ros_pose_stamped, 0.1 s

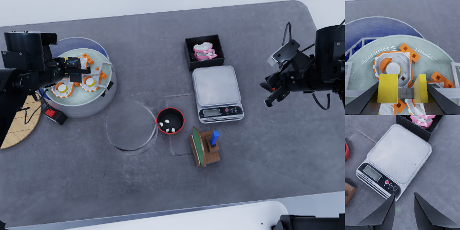R 368 -286 209, 45 34 -82, 60 -80 -1, 21. L 478 229 205, 66 -14 -74, -18 -98 3, 41. Camera 60 -22 763, 40 -2 -92, -10 -100 -2
right_pose: {position: {x: 0.3681, y: -0.2860, z: 0.2094}, orientation: {x: -0.906, y: -0.302, z: -0.280, w: 0.097}}
right_gripper: {position: 0.0209}
left_pose: {position: {x: 0.4778, y: 0.2292, z: 0.2049}, orientation: {x: 0.929, y: -0.078, z: 0.359, w: 0.046}}
left_gripper: {position: 0.0415}

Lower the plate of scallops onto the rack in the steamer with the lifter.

right_pose: {position: {x: 0.3682, y: -0.2860, z: 0.2094}, orientation: {x: -0.906, y: -0.301, z: -0.280, w: 0.097}}
right_gripper: {position: 0.0214}
left_pose: {position: {x: 0.5234, y: 0.2592, z: 0.2138}, orientation: {x: 0.924, y: -0.039, z: 0.381, w: 0.023}}
left_gripper: {position: 0.0397}
